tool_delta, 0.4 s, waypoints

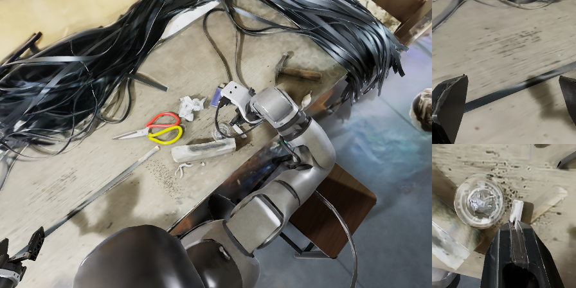R 58 650 261, -34 93 13, 63 12 77, 2. L -439 595 -46, -19 62 76, 95 -9 31, 80. Camera 711, 0 96 28, 100 0 0

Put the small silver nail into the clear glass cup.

R513472521513492490498
